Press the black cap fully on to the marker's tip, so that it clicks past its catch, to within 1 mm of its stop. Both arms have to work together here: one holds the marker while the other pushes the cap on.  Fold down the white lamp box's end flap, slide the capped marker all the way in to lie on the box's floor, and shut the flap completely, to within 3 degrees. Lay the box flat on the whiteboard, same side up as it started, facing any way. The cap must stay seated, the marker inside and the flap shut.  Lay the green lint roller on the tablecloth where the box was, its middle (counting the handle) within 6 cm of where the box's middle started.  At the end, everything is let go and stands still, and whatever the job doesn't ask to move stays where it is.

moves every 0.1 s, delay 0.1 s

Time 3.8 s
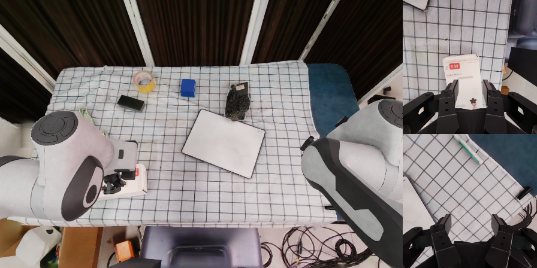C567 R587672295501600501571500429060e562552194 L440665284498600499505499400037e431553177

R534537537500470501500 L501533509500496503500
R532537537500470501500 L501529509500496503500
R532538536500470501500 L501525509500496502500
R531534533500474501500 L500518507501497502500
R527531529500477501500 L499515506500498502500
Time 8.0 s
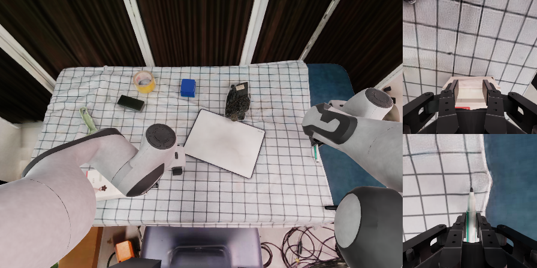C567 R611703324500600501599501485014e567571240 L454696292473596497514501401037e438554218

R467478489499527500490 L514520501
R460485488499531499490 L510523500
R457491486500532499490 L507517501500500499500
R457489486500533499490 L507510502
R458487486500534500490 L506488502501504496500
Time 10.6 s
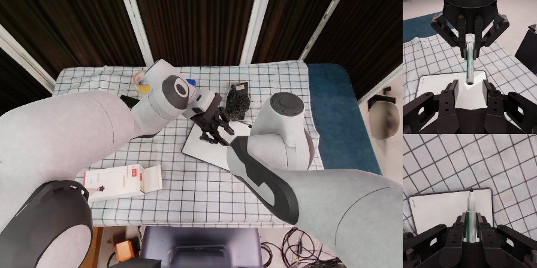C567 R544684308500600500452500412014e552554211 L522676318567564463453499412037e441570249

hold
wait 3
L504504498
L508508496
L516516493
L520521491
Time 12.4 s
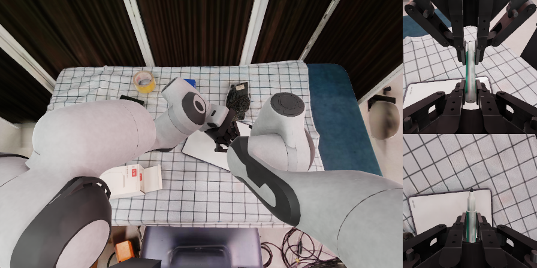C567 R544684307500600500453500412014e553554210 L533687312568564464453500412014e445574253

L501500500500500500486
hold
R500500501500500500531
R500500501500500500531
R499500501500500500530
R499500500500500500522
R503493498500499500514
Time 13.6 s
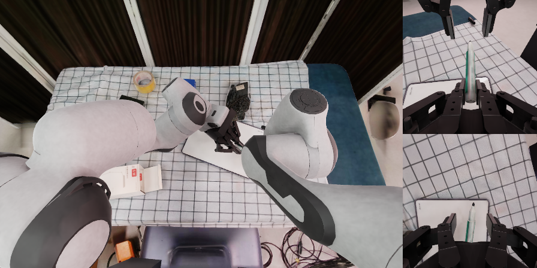C567 R554675303500600500467500405045e558552202 L533687312568564464453500412014e445574253

R537511477500463506500
R517506489500478505500
R507505494499478507500
R504504495499481504500
R515508491498475507500
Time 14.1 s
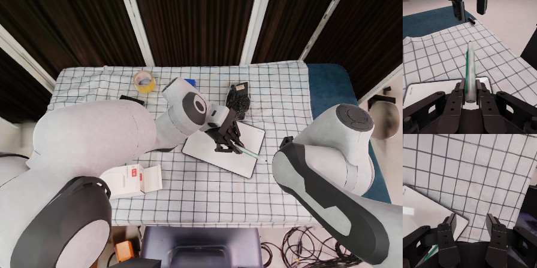C567 R567678294492600498519500402045e564551195 L533687312568564464453500412014e445574253

R517509489497465507500
R512507491497475507500
R515507493496474507500
R515508488494463507500
R523512486491459507500
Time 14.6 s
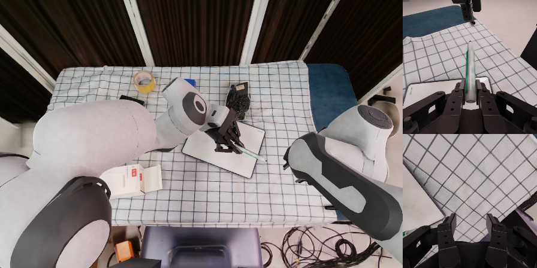C567 R574682288485598486568500427045e564552200 L533687312568564464453500412014e445574253

R524512488491459506500
R520510487491459505500
R522510486490459503500
R523510486490459500500
R523511486490459499500
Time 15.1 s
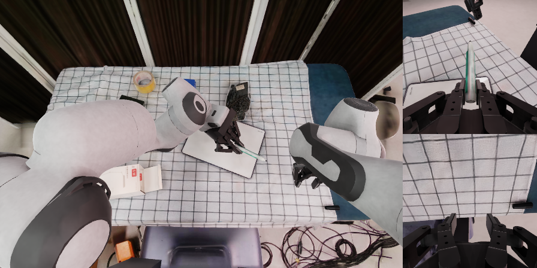C567 R586688279499592461600500497045e558555214 L533687312568564464453500412014e445574253

R523511486491459497500
R524511485491459496500
R524511486492459495500
R522511486493459494500
R523510486495458493500
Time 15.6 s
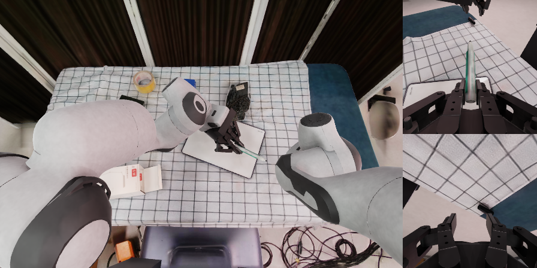C567 R599693272538583459572501569045e557556216 L533687312568564464453500412014e445574253

R523511485496459492500
R522510486498463492500
R521509489499466492500
R514506493500476495500
R510504495501485497500
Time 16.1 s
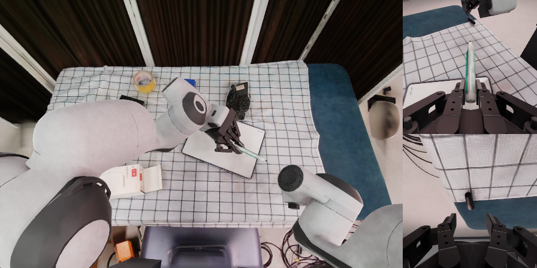C567 R610698265567574492511501599045e561554210 L533687312568564464453500412014e445574253

R505500500501493498500
hold
hold
hold
hold
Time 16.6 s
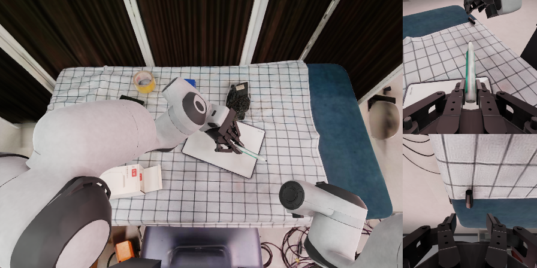C567 R612699265569572499502500600045e562554209 L533687312568564464453500412014e445574253

R502505499499500500491
R504510498499500500491
R507519498500499500494
R509523499
R506521498
R502516500
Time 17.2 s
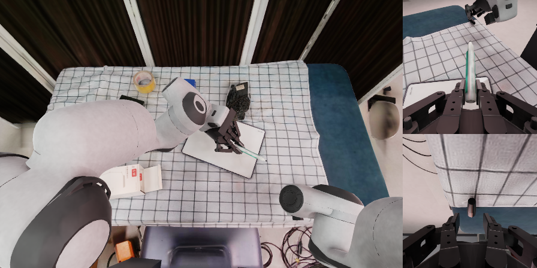C567 R615706263570572499501500600036e559557218 L533687312568564464453500412014e445574253

R499509502
R501508501
R501505500500500500464
R501503500500500500464
R500501500500500500467
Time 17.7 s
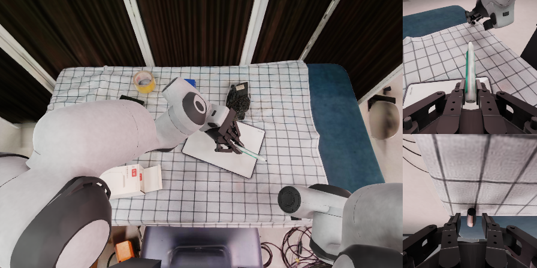C567 R615710264570572499501500600028e556560225 L533687312568564464453500412014e445574253

R500501500500500500476
R500501500500500500485
R500501500500500500485
R501501500500500500485
R501501500
R500493499500501504490
R500485499500502508490
R498469499501511515490
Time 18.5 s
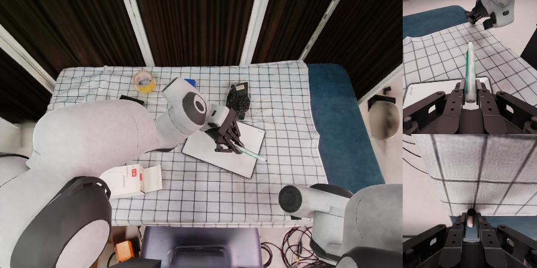C567 R615709264567574499501500600015e558559222 L533687312568564464453500412014e445574253

R496460499501518519490
R488468504501529517490
R484482505502539512490
R479492511501544508490
R480490514502545506490
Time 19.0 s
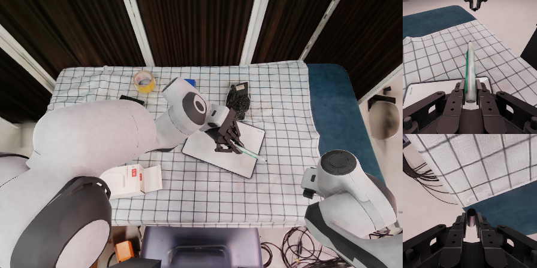C567 R610695265540589478551499586015e566553202 L533687312568564464453500412014e445574253

R484489511502545504490
R484491509500544502490
R482494511496544500490
R482495513494544499490
R483495513493544500490
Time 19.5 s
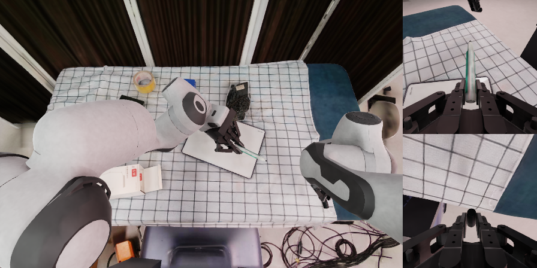C567 R600690271507590457599500517015e561555214 L533687312568564464453500412014e445574253

R483495511493544501490
R483494512494545503490
R483495513494544503490
R483495512495544505490
R483495513495544505490
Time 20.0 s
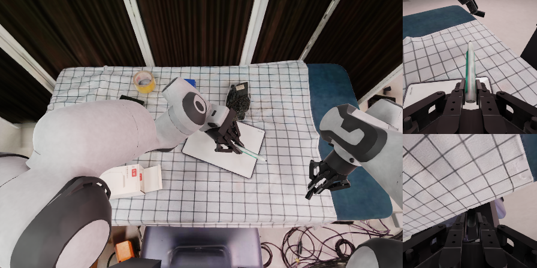C567 R590687278466584458577500436015e561560225 L533687312568564464453500412014e445574253

R483495513497545506490
R483496512498544506490
R481496511499544507490
R482495512500545507490
R484496512501543506490
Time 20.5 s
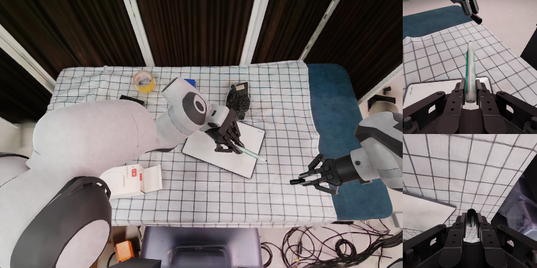C567 R582684286435576497503499400015e565557218 L533687312568564464453500412014e445574253

R484497510502540505490
R477498513502527503490
R471500516502516501490
R473501518500507500490
R481502512
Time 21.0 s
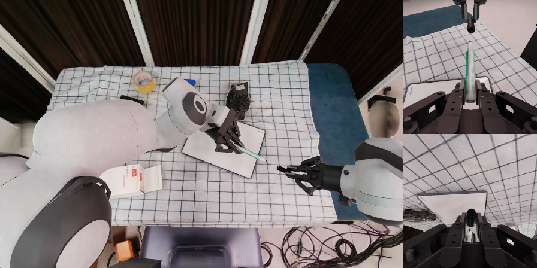C567 R571683293437571533453500412015e566553203 L533687312568564464453500412014e445574253

R493500504
hold
hold
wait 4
R498498501499500499490
R495497502
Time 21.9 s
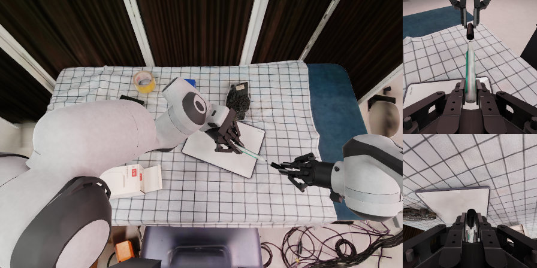C567 R568683295438571534452500412015e565553203 L533687312568564464453500412014e445574253

R489497505
R487499505
R487501506
R486501507
R486501507
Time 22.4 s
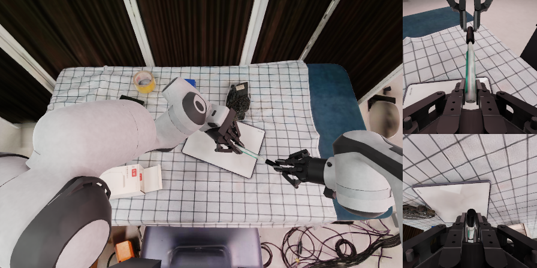C567 R562682298439571534452500412015e564552203 L533687312568564463453500412014e445574253

R486501508
R489501506
R490500505
R492500504
R491500504
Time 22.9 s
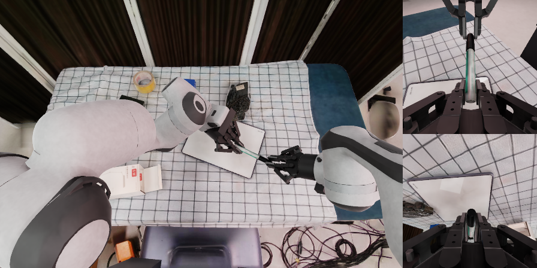C567 R557682301439572534452500412015e563553204 L533687312568564464453500412014e445574253

R490501505
R488500505
R491500504 L502500498
R492499503 L503499497
R493499502 L504499497
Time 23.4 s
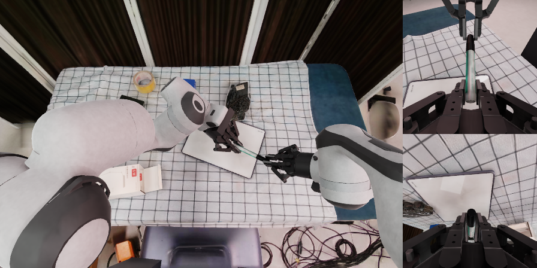C567 R555682302439572534452500412015e562553205 L532687313568564464453500412014e445574253

R493499502 L504499497
R493499502 L504499497
R493499502 L504499497
R493499502 L504499497
R493499502 L504499497
R493499502 L504499497
R493499502 L504499497
R493499502 L504499497
R493499502 L504499497
R493499502 L504499497
R497499500 L504499497
R501499498 L504499497
R501499498 L503499497500500500526
L502498498500500500526
R497499500 L499498500500500499526
L496499502500500500517
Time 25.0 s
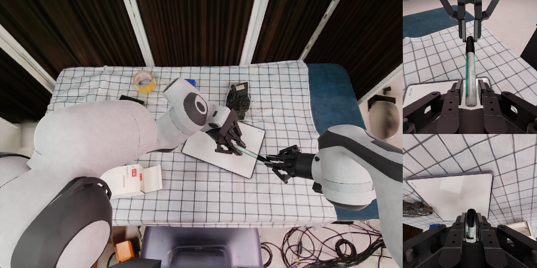C567 R556682301439571533452500412015e562553205 L534687312568564463453500412028e445573253

L490494505500500500507
L486490507
L471479512
L460473513500499501500
L446476502501495503500
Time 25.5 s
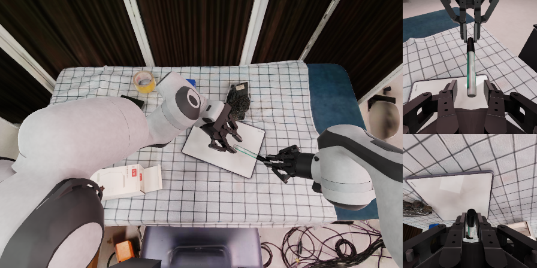C567 R556682301438571533452500412015e562553205 L527681315568564464453500412040e443571250

L440484487502493504500
R497500500500499499490 L438491476502492504500
R494500500499498498490 L439491479502491504500
R486501499499495498490 L439491481502491504500
R481501498499494498490 L439491479502492504500
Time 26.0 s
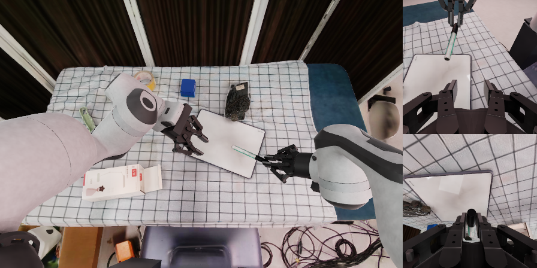C567 R554682301439573532454500411015e562553205 L497674309567569474465499406040e436558232

R474502499499492497490 L439492479502492504500
R470503499498491496490 L438493480502492505500
R464503499498490496490 L437496480501492505500
R464504499498489495490 L438497480501492504500
R463504498498488495490 L437499482501492504500
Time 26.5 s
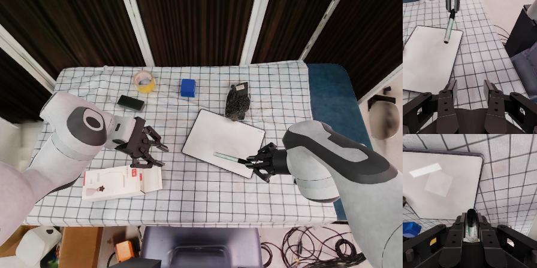C567 R538683300439577520470501405015e558553206 L465670299564575487480500402040e432552212

R462504499498488495490 L437500482501492505500
R462504499499489495490 L437501483501492505500
R463504499499489494490 L438502483500492505500
R463504499499488495490 L437504484500492505500
R463504500499488495490 L437505485500493505500
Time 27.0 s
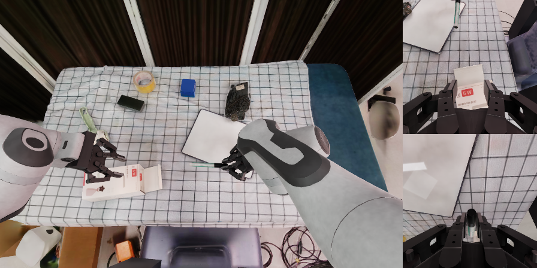C567 R517685299443582505492501400015e552554210 L432671291559581498496500400040e430551202

R466504500500490495490 L437505485500493504500
R468503499500491495490 L437506485500492504500
R474502499500492497490 L443505487500493504500
R480503500499493497490 L448505488500494504500
R488502501499496498490 L464503492499496503500
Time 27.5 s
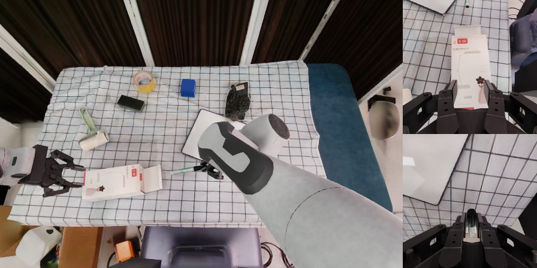C567 R500687298450586495510501401015e546555213 L401674284552585506510500401040e426551202

R491501501500497499490 L475503494500497502500
R497500500 L491501497
L496500498
L498500498
L498500499
